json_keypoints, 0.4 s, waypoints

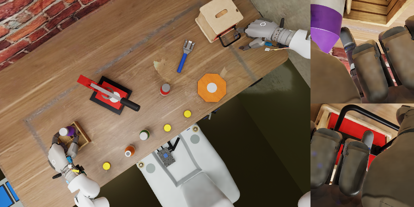R 524 -527 70, 3 17 -98, -98 19 0, 39, tips -68 -138 233, -65 -187 234, -33 -144 134, -12 -146 130, 7 -153 122. L 595 338 65, 43 -36 -83, 65 76 1, 37, tips -56 141 219, -57 190 220, -24 149 122, -4 151 119, 16 156 110. Camera 450 -7 979, 6 -5 -100, -55 -83 1
{"right": {"points": [520.0, -547.7, 188.6, 552.8, -532.6, 70.4, 495.2, -521.5, 70.4], "thumb": [-67.5, -137.7, 232.7], "index": [-65.5, -187.4, 233.9], "middle": [-33.2, -143.6, 133.8], "ring": [-12.5, -146.1, 130.2], "little": [6.8, -152.8, 122.0]}, "left": {"points": [543.3, 381.3, 164.1, 613.5, 359.6, 65.0, 576.5, 316.4, 64.6], "thumb": [-56.5, 140.7, 218.8], "index": [-57.3, 190.2, 220.5], "middle": [-24.4, 148.5, 121.7], "ring": [-3.6, 150.8, 118.5], "little": [16.0, 156.2, 110.1]}}

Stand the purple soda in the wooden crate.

{"right": {"points": [520.1, -547.5, 188.7, 552.5, -532.5, 70.6, 495.9, -521.6, 70.5]}, "left": {"points": [542.8, 381.1, 158.0, 601.1, 345.7, 58.7, 587.8, 330.1, 58.6]}}
